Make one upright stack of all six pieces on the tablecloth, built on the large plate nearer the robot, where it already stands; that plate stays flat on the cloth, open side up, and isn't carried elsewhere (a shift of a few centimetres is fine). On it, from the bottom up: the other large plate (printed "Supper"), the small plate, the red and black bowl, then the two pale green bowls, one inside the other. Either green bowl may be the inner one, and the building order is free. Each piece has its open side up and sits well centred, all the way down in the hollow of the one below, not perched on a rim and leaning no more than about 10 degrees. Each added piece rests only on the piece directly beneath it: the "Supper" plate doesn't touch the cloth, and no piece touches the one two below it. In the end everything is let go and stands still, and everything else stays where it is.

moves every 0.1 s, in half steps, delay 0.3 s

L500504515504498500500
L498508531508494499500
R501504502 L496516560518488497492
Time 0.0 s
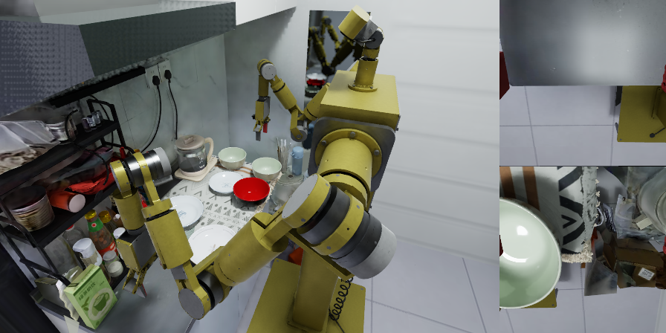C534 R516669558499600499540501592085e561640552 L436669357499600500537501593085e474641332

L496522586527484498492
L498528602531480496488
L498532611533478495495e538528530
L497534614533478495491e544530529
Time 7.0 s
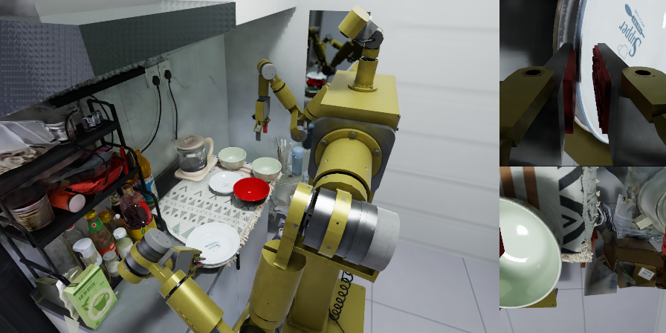C534 R516669558499600499540501592084e561640552 L460697395525575561527434569010e500657310

hold
hold
L495484489
L490468476
L488462496
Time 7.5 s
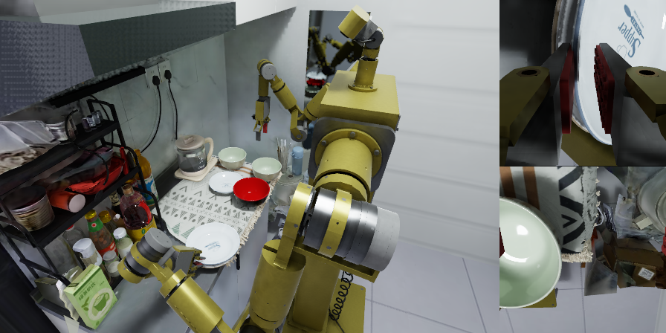C534 R516669558499600499540501592084e561640552 L460696395525575561527434570012e500657310

L491460521
L498470565500498500508
L505480604501496502508
L511482617503498501510
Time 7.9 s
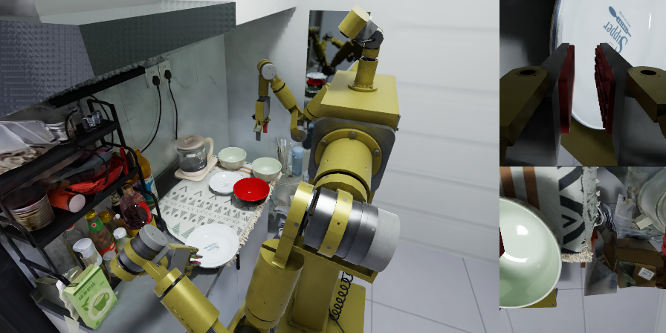C534 R516669558499600499540501592084e561640552 L458689394525575561527434570012e497655312

L514484620502500499506e489502591
L513490622500500500509e493498595
L512494625502498499506
L512502620502498499509
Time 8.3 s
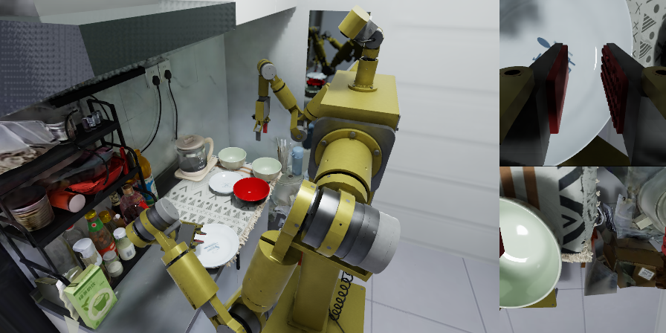C534 R516669558499600499540501592084e561640552 L459686417523575562526434570023e493655325

L513504622500498500506
L514508620500498500510
L512510620503498501508
L511514618502498499511e481472553
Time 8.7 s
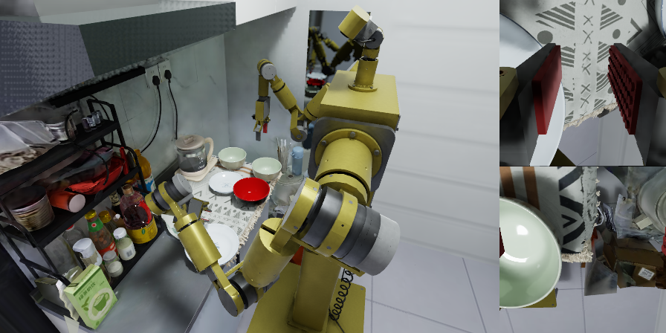C534 R516669558499600499540501592084e561640552 L461686444522575562524434571032e492653343

L511516617500496500507e472464548
L509516596498498501508
L509512581500500500505
L506504552e476474516
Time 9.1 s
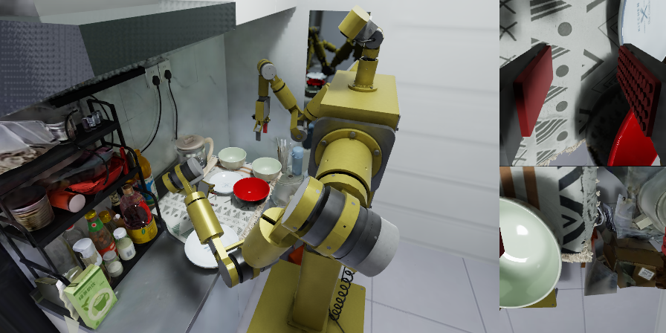C534 R516669558499600499540501592084e561640552 L463690470520574564522433571043e489648356

L506504526e469480493
L499502509
hold
hold
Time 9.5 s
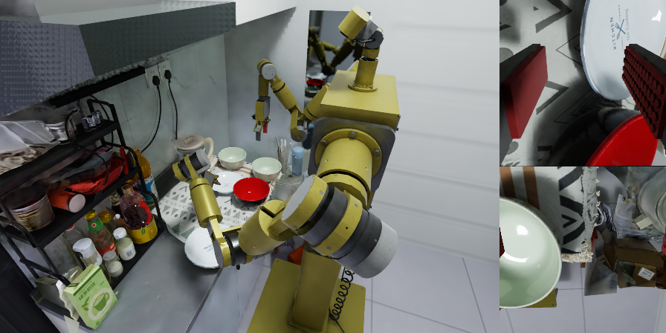C534 R516669558499600499540501592084e561640552 L464691482520574564522433571046e486643362

hold
L504514509500498500493
L508526520500498500493
L511530526499498498486e488490503
L511532526501500497492e483486500
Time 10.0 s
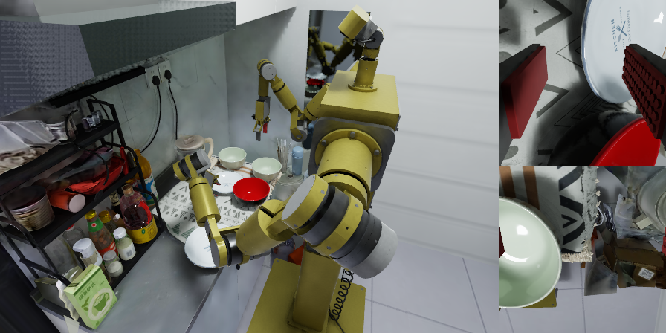C534 R516669558499600499540501592084e561640552 L464692483519574564522433571045e484642362

L506528521501500502491
L506526519
L508522520500500500494e486484508
L507520517e478478505
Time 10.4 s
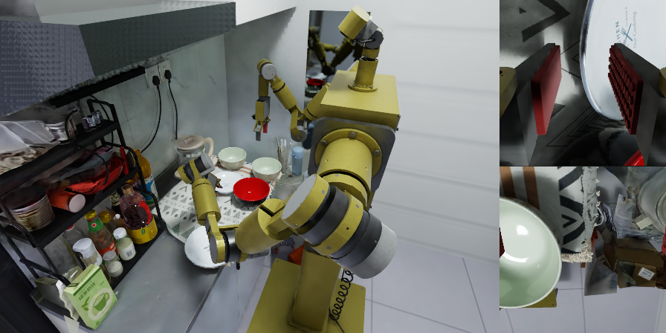C534 R516669558499600499540501592084e561640552 L466699488519574564521433571029e483640364

L502512506498502501476
L500502500500500500478
L500500500500500500490
hold
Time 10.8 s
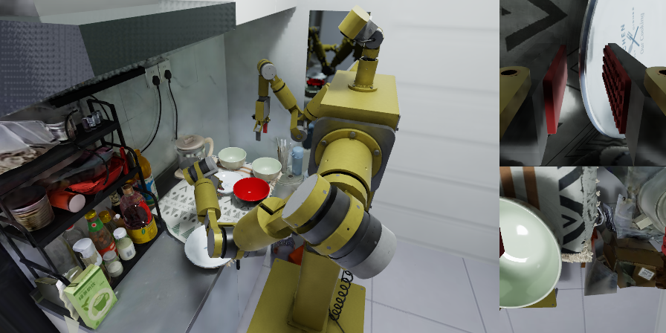C534 R516669558499600499540501592084e561640552 L467703491519574564521433571011e482638365

hold
hold
L489486500
L477470501
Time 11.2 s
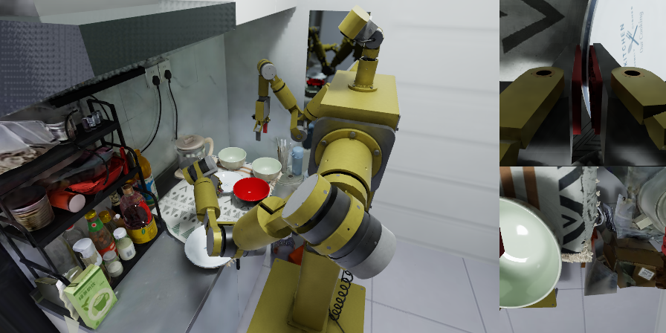C534 R516669558499600499540501592084e561640552 L467702492519574565521432571004e481637366

L473454502
L471438503e462460498
L476444503e464462495
L478454500
L489474500
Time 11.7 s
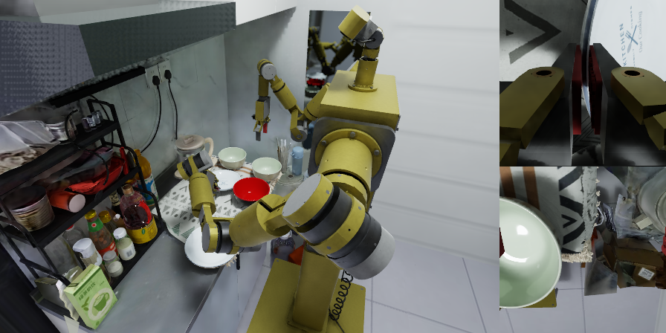C534 R516669558499600499540501592084e561640552 L463694492520574564520433571004e477633366

L496494502
hold
hold
hold
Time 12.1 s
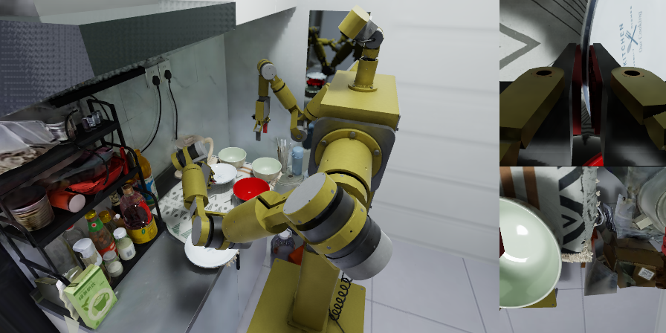C534 R516669558499600499540501592084e561640552 L460689491520575564521433572004e473629366

hold
L492496481
L487492462
L474490431500502500497
L465488404500504500497
L463490388
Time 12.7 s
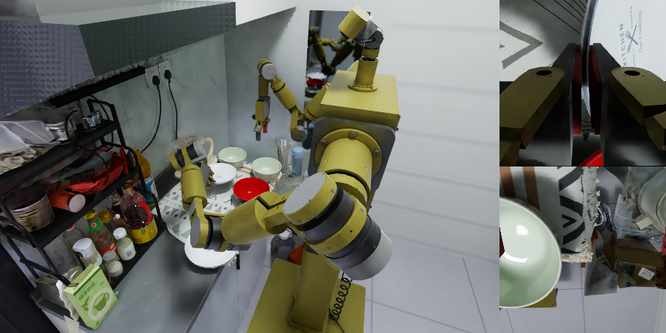C534 R516669558499600499540501592084e561640552 L459687488519574564522433571004e472630361

L467492382500502500497
L476496376500504500497
L482498376498504501497
L488502375
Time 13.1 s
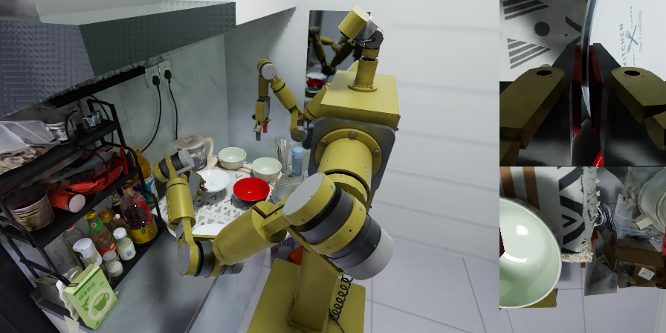C534 R516669558499600499540501592084e561640552 L452684465522574564523433570004e468633343

L493502376500504500497
L495504375
L495504375498502501497e527510407
L503512384e533512417
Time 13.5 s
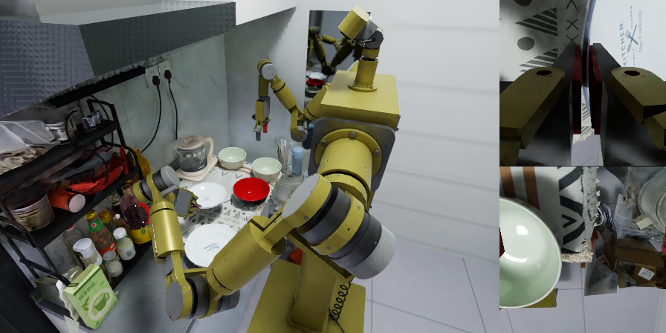C534 R516669558499600499540501592084e561640552 L450683439524574563526433569004e469635322

L514518397500502500497
L520524416
L522530433
L529532443
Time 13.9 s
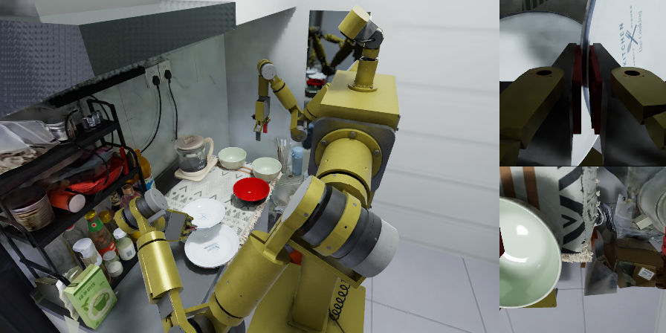C534 R516669558499600499540501592084e561640552 L451684414525574562528433569004e475637303

L534536445
L528528458
L522522469
L511512485
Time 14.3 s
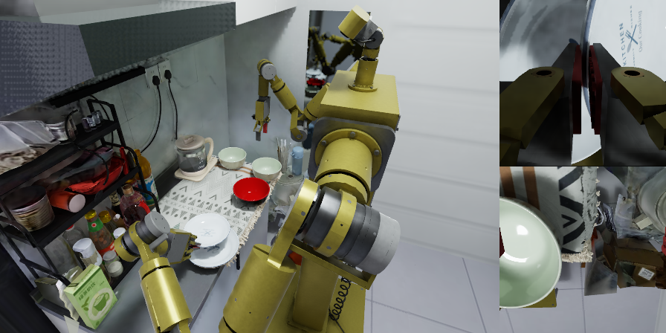C534 R516669558499600499540501592084e561640552 L457691402525574562528433569004e482638291

L503504497
hold
hold
L502510495
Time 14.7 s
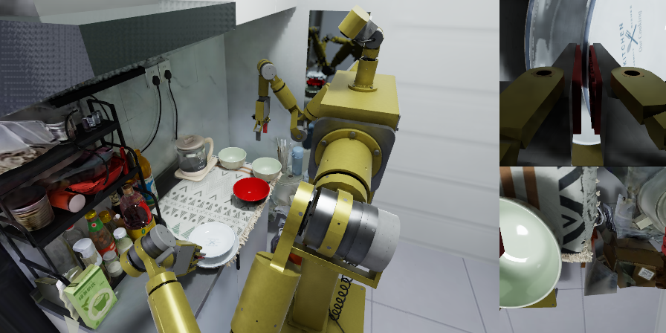C534 R516669558499600499540501592084e561640552 L460694398525574562528433569004e486638286

L502522488499502498497
L503522490
L501516497
L501508502500500500514
L501500502500500500506
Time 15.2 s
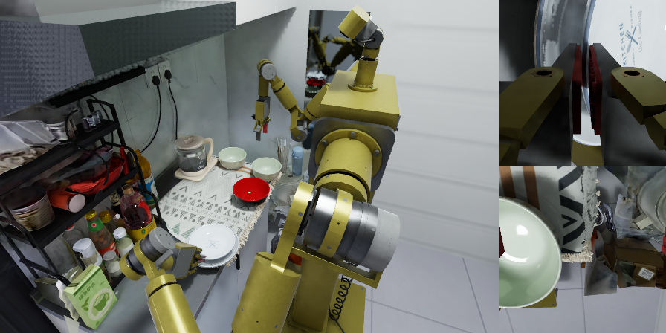C534 R516669558499600499540501592084e561640552 L460696396526574562528433569004e487639286

L501498502500500500509
L501498502
hold
hold
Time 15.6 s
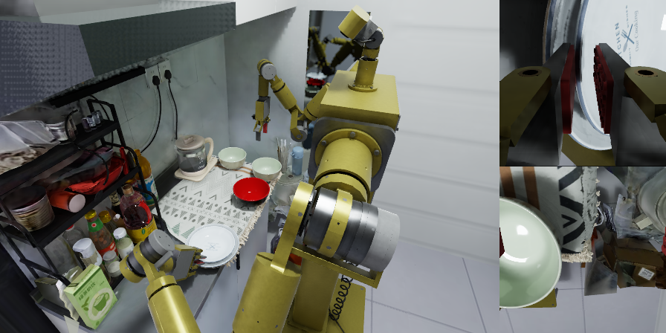C534 R516669558499600499540501592084e561640552 L460697397526574562528433569011e487639286

hold
hold
L495484487
L489468474
L498462496495500504505
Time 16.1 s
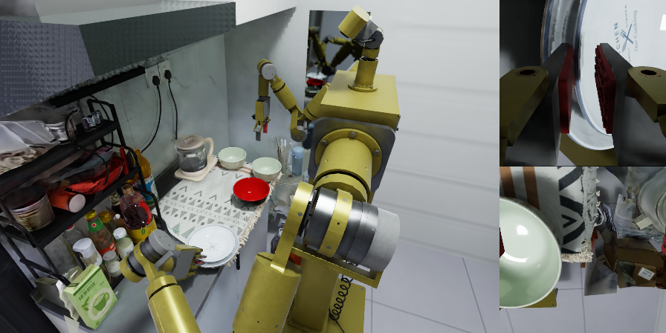C534 R516669558499600499540501592084e561640552 L460697397526574562528433569013e487638286

L512458523491502506505
L529466566486506508512
L543474599483508511509
L555474614485512510514
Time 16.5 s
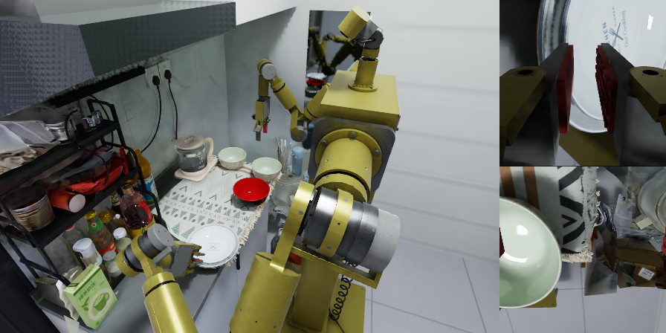C534 R516669558499600499540501592084e561640552 L461689396525577559529436571016e483637289

L551474615483510511510
L556474616483510511515
L549470616483510511510
L554472616483510511514e497486685
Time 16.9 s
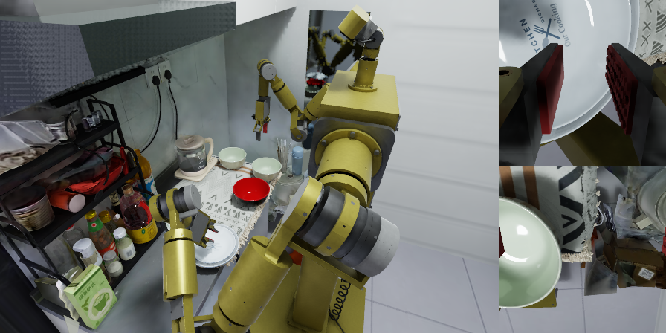C534 R516669558499600499540501592084e561640552 L471685418522586546537449578031e473637312

L552472617483510511509e523484685
L556472617484508509514
L555472614484508509510
L539478586486508508510
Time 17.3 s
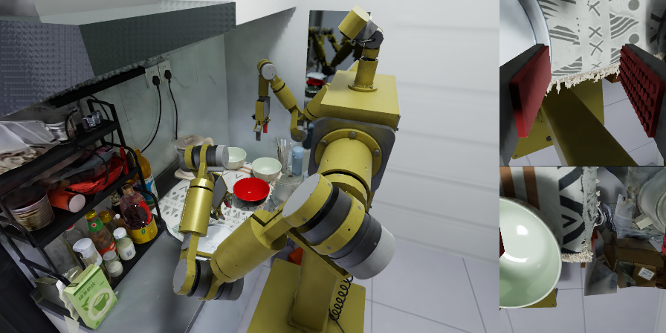C534 R516669558499600499540501592084e561640552 L482680442517593532546464581047e469632347

L527482562491504506505e537466586
L516490534e528486549
L512494519498502501500
L504500505
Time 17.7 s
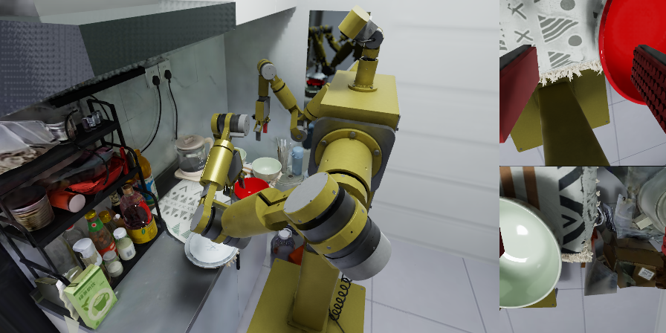C534 R516669558499600499540501592084e561640552 L489676461512597521551476582058e474624372

hold
hold
hold
L499518503500500500489
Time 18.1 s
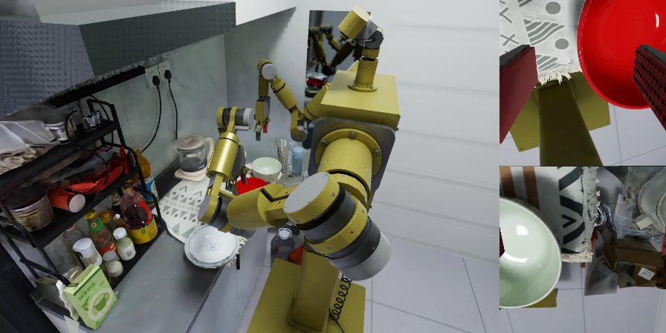C534 R516669558499600499540501592084e561640552 L491675463513597520551476582058e477622378

L500538506500500500489
L502548506499500498477
L502550506499500498487
L504544505498500501487
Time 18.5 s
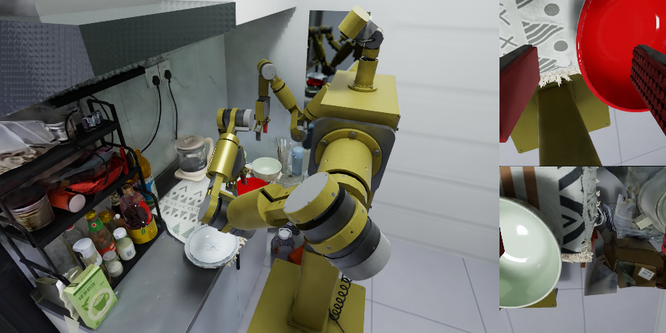C534 R516669558499600499540501592084e561640552 L491679464512597521551476582045e478623377

L504538505e523526504
L504534505500500500494e525526503
L507530506
L503516503500500500476
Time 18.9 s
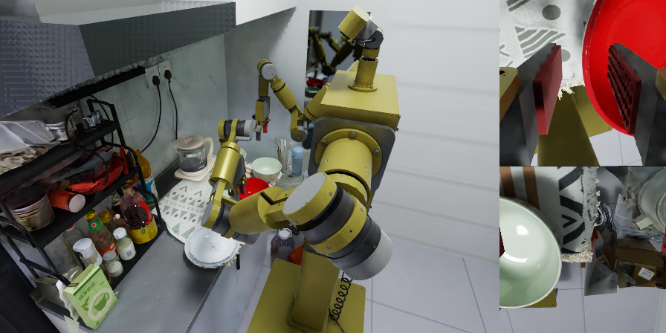C534 R516669558499600499540501592084e561640552 L491688465512597520552477582027e480627377

L502504499500500500479
L500500500500500500490
hold
hold
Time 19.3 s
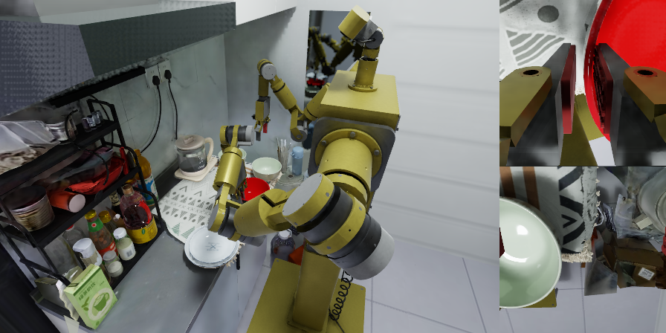C534 R516669558499600499540501592084e561640552 L492692466512597520551476583004e482630377

hold
L498486496
L498470494
L493458488
L486448482
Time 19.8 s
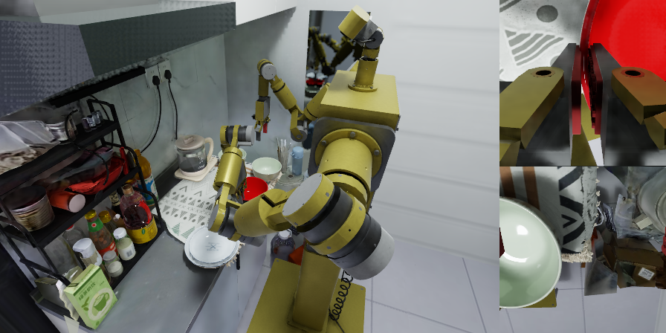C534 R516669558499600499540501592084e561640552 L492692465512597519552477583004e482629377

L488456486
L491468489e496494500
L495484493
hold
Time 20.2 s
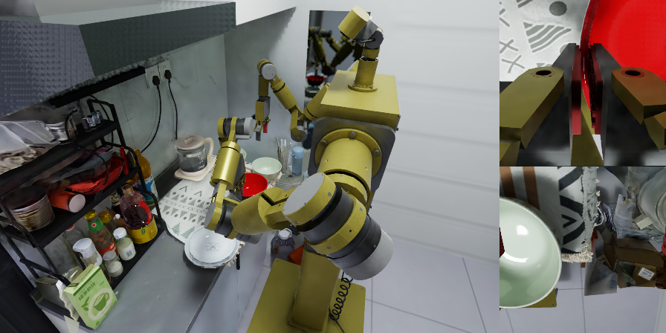C534 R516669558499600499540501592084e561640552 L490682462513597520552477582004e480627376

hold
hold
L491496484
L483494468500502500497
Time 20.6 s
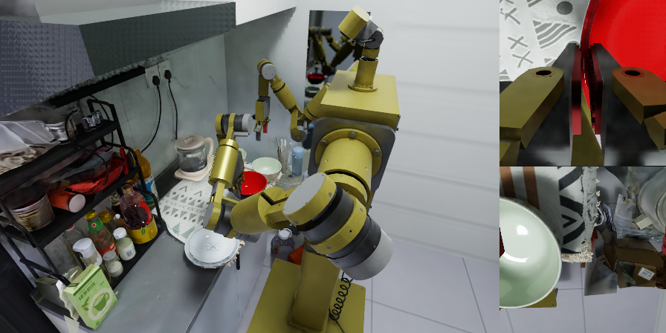C534 R516669558499600499540501592084e561640552 L490680461513597519551477583004e479627375

L467490440500504500497
L454484417
L446484403500504500497
L443482398501506502497
L442486394
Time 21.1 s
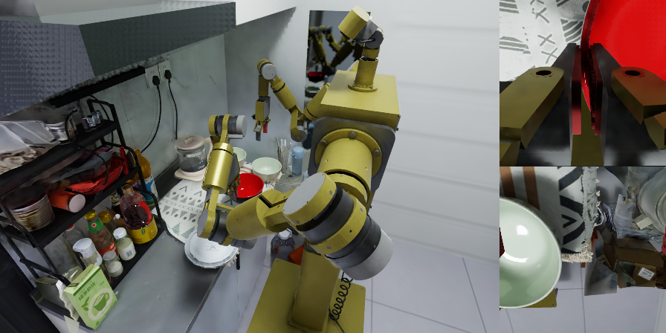C534 R516669558499600499540501592084e561640552 L483677449512597520553477581004e475629367

L442490394498504501497
L443498396
L443502396501502502497e492516417
L450514410e502520426
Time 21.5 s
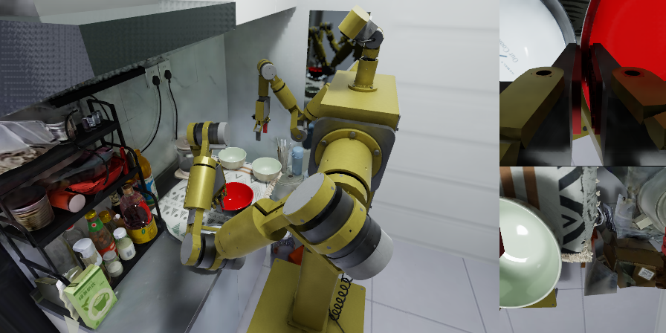C534 R516669558499600499540501592084e561640552 L471673427513597519557477579004e469632350

L462526427500502500497
L469534439
L471538445
L479532459
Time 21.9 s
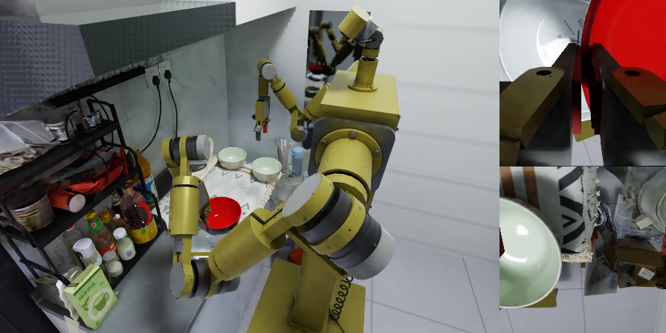C534 R516669558499600499540501592084e561640552 L461676408513597520559477577004e467634334

L486526471
L495514487
L500504496
hold
